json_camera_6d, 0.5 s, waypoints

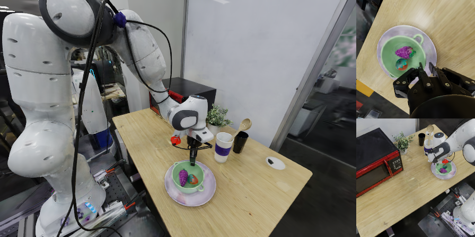R 77 224 698, -2 91 42, 22 -40 89, 28. Camera 606, 0 -86 -51
{"arm": {"position": [0.077, 0.224, 0.698], "rotation": [-0.974, -0.114, 0.194, 0.224, -0.405, 0.887], "gripper": 0.028}}

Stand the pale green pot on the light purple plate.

{"arm": {"position": [0.043, 0.156, 0.641], "rotation": [-0.974, -0.113, 0.194, 0.224, -0.403, 0.888], "gripper": 0.080}}
